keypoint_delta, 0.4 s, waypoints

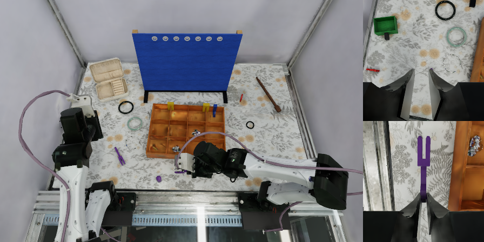R 58 891 282, -59 80 12, 1 -14 99, 8. L -319 752 403, -14 58 80, 99 2 16, 23. Camera 981, 0 87 50, 100 0 0

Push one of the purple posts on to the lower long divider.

R454447521571529549556521528 L500500500504501501496500499
